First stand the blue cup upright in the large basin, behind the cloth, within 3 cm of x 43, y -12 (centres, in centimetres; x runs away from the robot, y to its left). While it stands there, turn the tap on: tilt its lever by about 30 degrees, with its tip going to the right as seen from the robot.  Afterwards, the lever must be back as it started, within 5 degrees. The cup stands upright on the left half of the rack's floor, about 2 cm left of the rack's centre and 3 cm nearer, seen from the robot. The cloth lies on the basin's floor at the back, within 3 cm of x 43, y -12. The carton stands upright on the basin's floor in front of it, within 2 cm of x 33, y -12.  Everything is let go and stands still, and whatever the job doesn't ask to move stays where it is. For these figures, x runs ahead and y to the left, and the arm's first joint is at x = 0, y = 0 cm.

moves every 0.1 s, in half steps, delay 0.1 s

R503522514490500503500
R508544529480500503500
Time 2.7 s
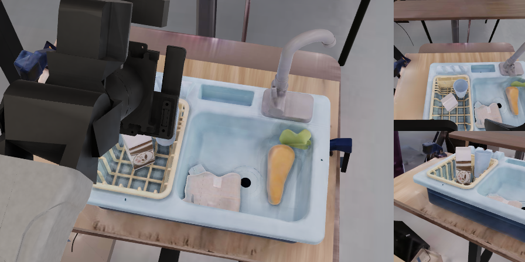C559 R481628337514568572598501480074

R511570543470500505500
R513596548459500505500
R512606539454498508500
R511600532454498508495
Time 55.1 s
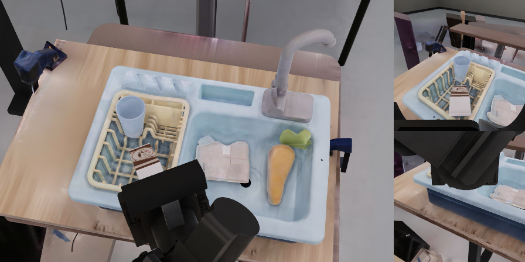C559 R486663325466533588593497537056

hold
hold
hold
hold
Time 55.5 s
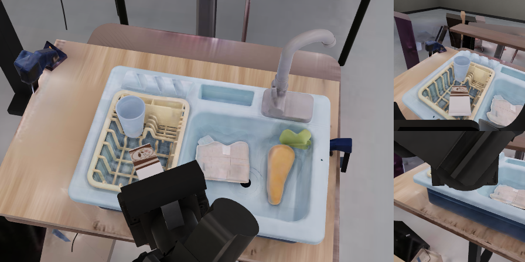C559 R486663325466533588593496537056

hold
R495512513
R492520525499498502500
R494520526
R497520529
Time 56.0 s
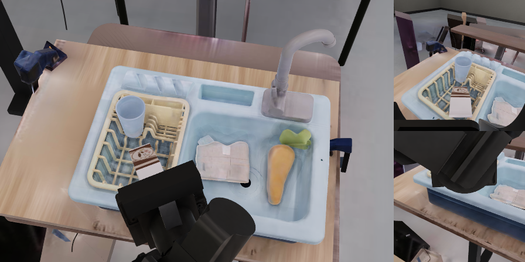C559 R484665326464531588591494540056

R502520529497506503500
R502520527495506502500
R505518521494508504500
R505516519494508504500
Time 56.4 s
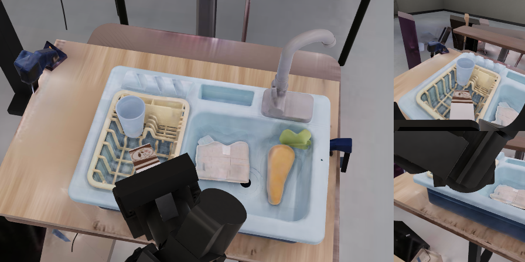C559 R484666329463531588591494541056

R503516519494508504500
R500520522494506504500
R500522522492506503500
R502520518492508503500
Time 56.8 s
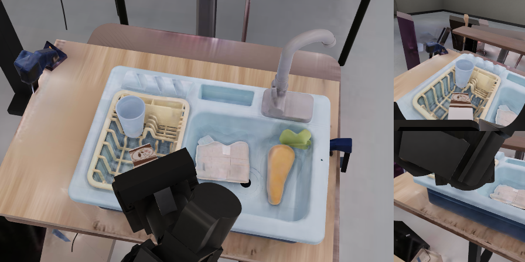C559 R483667332463530588591493541056

R504516512494508504500
R505514509494508504500
R506514507494508504500
R504514506491506505500
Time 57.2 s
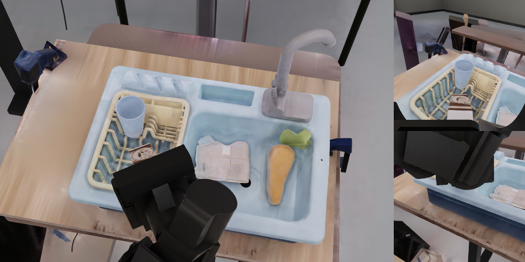C559 R483667333464530588591493540056

R503514503491506505500
R503512503494504504500
R504506501
hold
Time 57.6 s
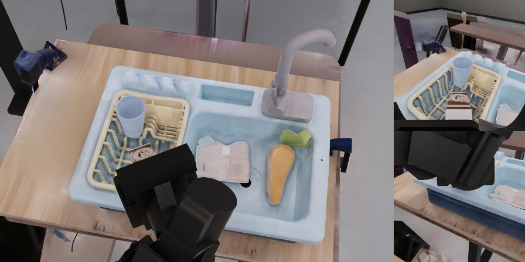C559 R483669333465532588592496538056

hold
hold
hold
R499498502500500500473
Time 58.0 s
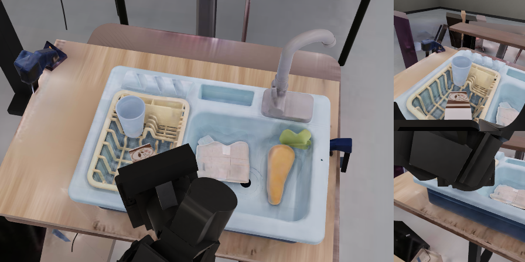C559 R483669333465532588593496538056

R499498502500500500473
R499498502500500500486
R502498501500500500495
R502498501500500500494
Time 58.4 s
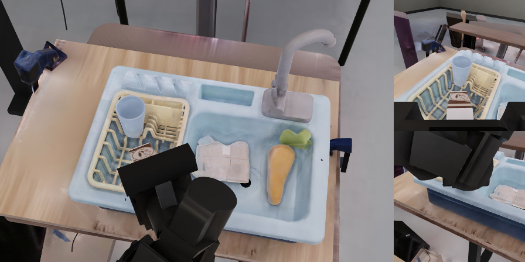C559 R483669333465533588593496538035

R500496500500500500494
R501472503496502499504
R500446504490506498500
R501404509484510498500
R501372509479514498500
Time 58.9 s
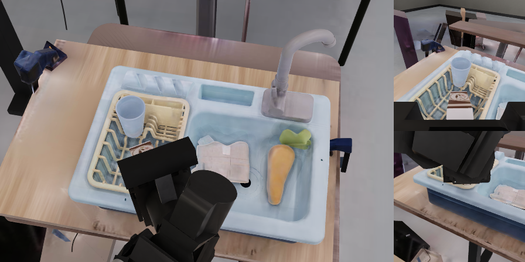C559 R484664335467536587593497537035

R516386498468520498500
R529420481456524502500
R545478466444528506500
R554524461436528509500
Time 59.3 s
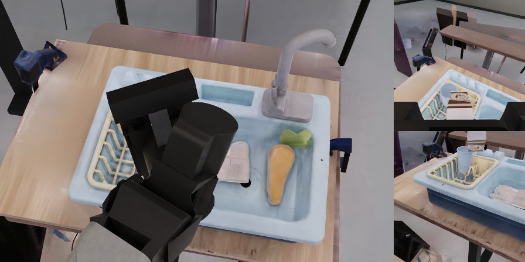C559 R489642340477544587596495528035

R559542454434528509500
R564534452438528506500
R568520454442526501500
R566512457445524498500
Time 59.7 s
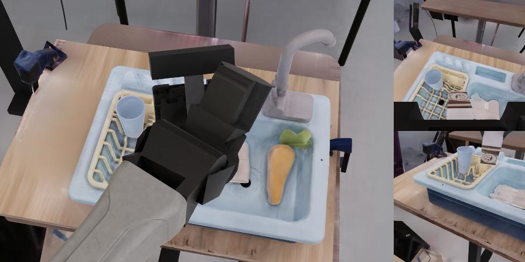C559 R499646338486567573599505514035

R555520457448524497500
R547528456447524498500
R535540456444526500500
R525542463446526500500
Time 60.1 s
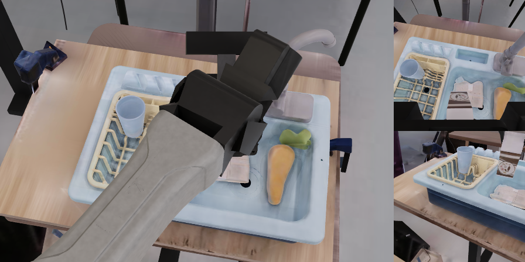C559 R508649336494580559600505503035

R511530466460520499500
R501526470466518499500
R497520475472516500500
R499518480474514501500
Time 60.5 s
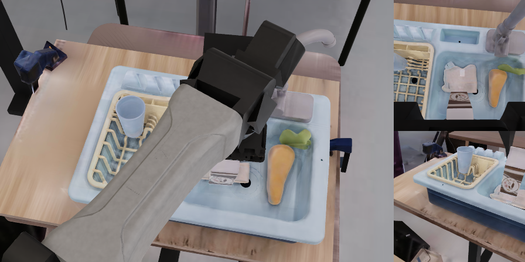C559 R511655333500591541600504491035

R500520485476514501500
R498512484482510502500
R497508486485510500500
R496506488485508500500
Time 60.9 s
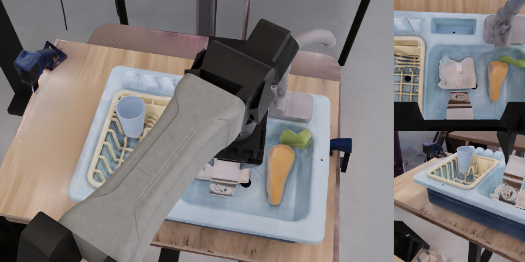C559 R511659333502594533599503486035

R495508490483508500500
R495512490483508500500
R495506490487506501500
R496498488491504501500
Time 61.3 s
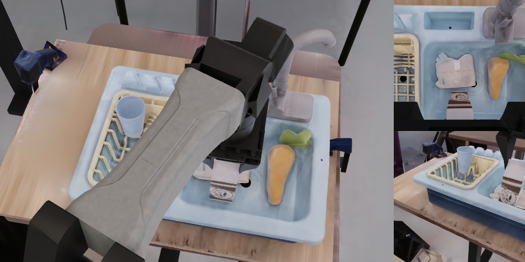C559 R511662333504596527598501483035

R497492490493504502500
R497492490
R497492492
R495494491
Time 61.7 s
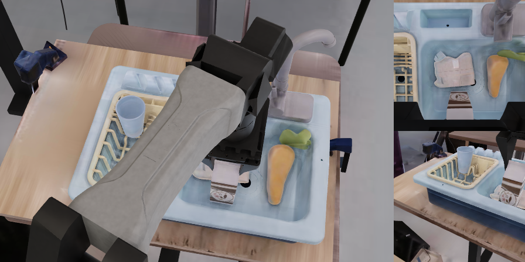C559 R511662332504596526598500481035

R497494492
R496496494
R497498497
hold
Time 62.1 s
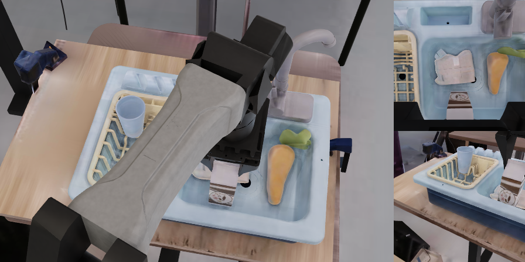C559 R511661331504597524598501481035

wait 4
R500510500
R500516500
R500522500
R500522500
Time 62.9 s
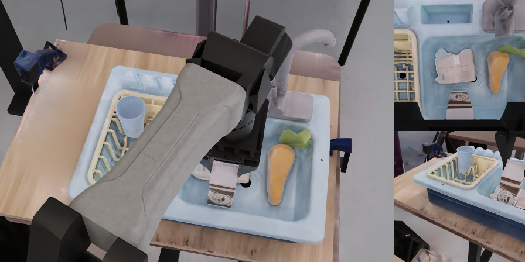C559 R510661331503597524598501481035

R498526499
R499526502
R499528502
R499524502
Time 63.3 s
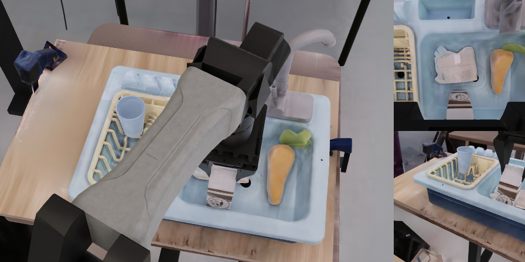C559 R510664330502598522598502481035

R501516503506500496500
R503508503506500496500
R503504503508500497500
R503504503508500497500
